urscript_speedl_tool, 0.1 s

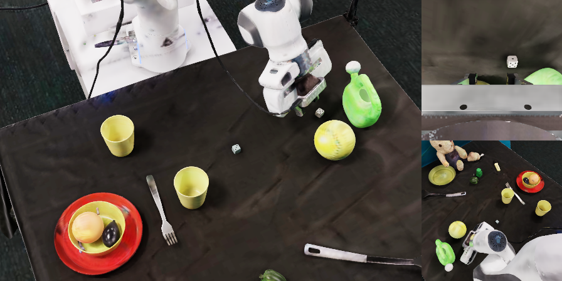R 231 1061 800, 37 87 -31, 67 -2 74, 41. Camera 1126, 0 84 55, 100 0 0

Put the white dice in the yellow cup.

speedl(in_tool([0.001, 0.047, 0.012, -0.05, -0.09, -0.05]), a=5)
rq_move(121)
